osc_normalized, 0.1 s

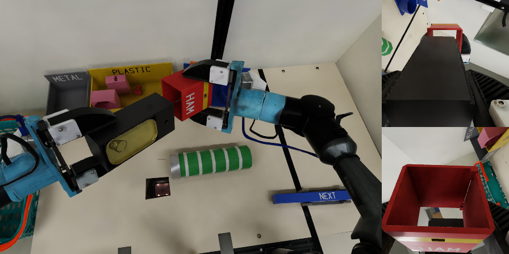R 382 -76 296, 42 90 -14, -40 5 -91, 76. L 279 73 335, 46 -85 -24, 40 -4 91, 67. Camera 114 -36 706, 41 -7 -91, -13 -99 2

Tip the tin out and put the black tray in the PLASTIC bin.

[0.002, -0.001, -0.001, 0.000, 0.000, 0.000, 0.22, 0.000, 0.000, 0.000, 0.000, 0.000, 0.000, 0.43]
